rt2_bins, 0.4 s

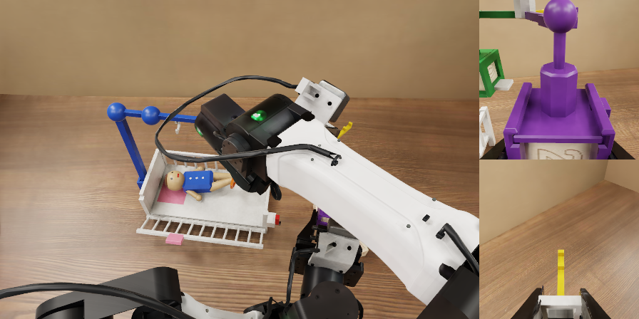R 385 -111 286, 67 -65 -36, -69 -72 1, 22. L 280 -120 183, 98 -21 -3, -21 -98 0, 42. Camera 7 -5 703, 60 6 -80, 5 -100 -4

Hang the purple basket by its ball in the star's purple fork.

0 128 128 128 128 128 128 226 136 129 130 128 126 128 171
